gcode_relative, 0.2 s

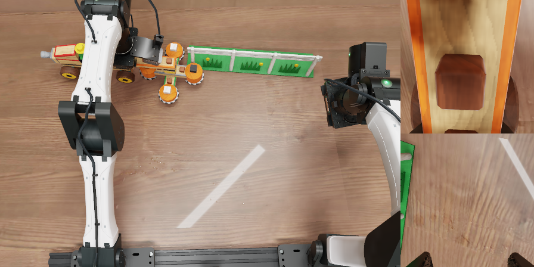R 344 -277 167, 36 -3 -93, -92 -17 -35, 44. L 516 221 99, 13 1 -99, -99 11 -13, 31. Camera 20 38 903, 33 -1 -94, -2 -100 0

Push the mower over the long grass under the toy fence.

T1 G91 G1 X0.0 Y0.0 Z0.0 A0.0 B0.0 C0.0 S44.2
T2 G91 G1 X0.1 Y0.4 Z-0.6 A0.0 B0.2 C0.0 S0.0
